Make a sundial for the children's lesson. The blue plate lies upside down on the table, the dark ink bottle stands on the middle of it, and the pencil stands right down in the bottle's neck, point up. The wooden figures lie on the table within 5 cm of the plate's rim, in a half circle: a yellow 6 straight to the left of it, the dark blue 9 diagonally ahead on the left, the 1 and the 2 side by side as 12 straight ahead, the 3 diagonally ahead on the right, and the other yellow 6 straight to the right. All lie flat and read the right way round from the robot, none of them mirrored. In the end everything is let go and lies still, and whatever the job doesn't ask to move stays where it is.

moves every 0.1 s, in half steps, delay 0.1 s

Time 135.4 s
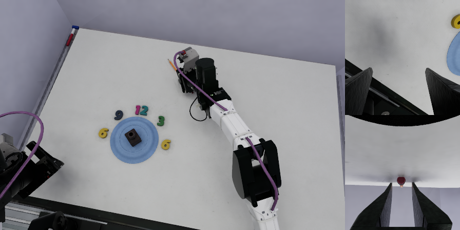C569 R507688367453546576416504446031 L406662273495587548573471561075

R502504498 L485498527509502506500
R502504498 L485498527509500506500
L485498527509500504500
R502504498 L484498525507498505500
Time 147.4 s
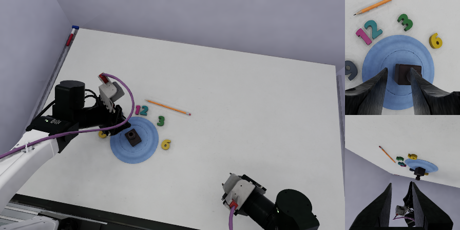C569 R534653264440546565443532425032 L463664315574559531557468425031

R516534479491506494500 L584518527523566492500
R514538487488506492500 L584518523523568492500
R512538490491506494500 L583520519520568490500
R511534492491504494500 L580524513519568490500
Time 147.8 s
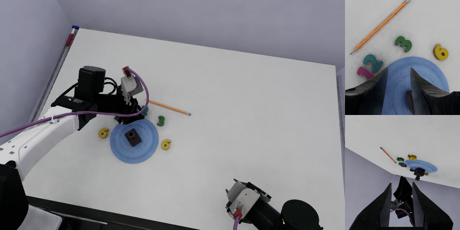C569 R535652262442547567442533426032 L474667324581556516535476409031

R509526492493502495500 L576530506515568491500
R503514495 L576532502513568491500
R502504498 L573530496511566492500
L565528488507562493500
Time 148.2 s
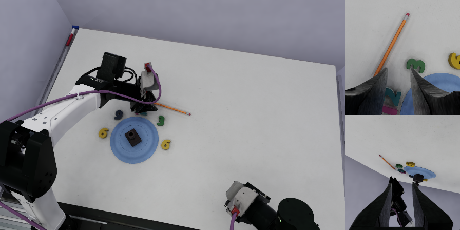C569 R537656261444551565441531425032 L486671332584554499508487401031

L548524477503552493500
L537520471499544494500
L531518468495538493500
L529514470495534493500
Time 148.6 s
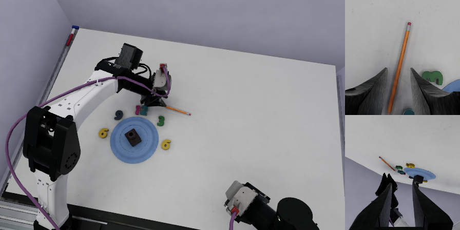C569 R537657261445552565441531425032 L494674336582555486486495401031

L527514468493530493500
L522514463489526494500
L520512464489524494500
L520510466488522492500
